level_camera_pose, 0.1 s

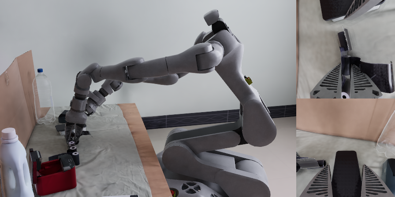R -429 795 1760, -71 64 -30, -39 0 92, 95. L -389 809 1579, -24 97 -6, 94 25 24, 25. Base. Camera 840, 0 34 94, 100 0 0
R393699690429564470461500592095 L403702645476597494594525524025 B500500500

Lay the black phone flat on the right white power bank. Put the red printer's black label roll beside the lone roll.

R393697689429563470461499592097 L403702645476597494594525524040
